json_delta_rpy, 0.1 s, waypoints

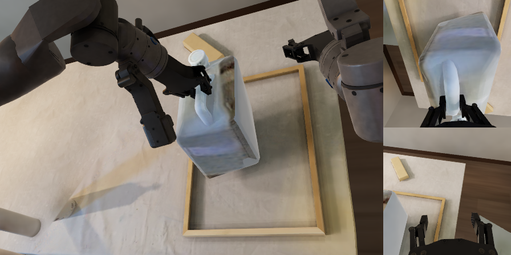R 525 -139 304, 79 31 -53, 37 -93 0, 72. L 459 73 263, 24 -10 -97, -18 97 -14, 22. Camera 142 -207 717, 41 48 -78, 22 -88 -43

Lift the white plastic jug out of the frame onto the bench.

{"right": {"position": {"x": 0.1, "y": 0.2, "z": 0.4}, "grip": 1.00}, "left": {"position": {"x": 0.6, "y": 32.8, "z": 9.0}, "rotation": {"roll": -0.7, "pitch": -1.0, "yaw": 0.9}, "grip": 0.00}}
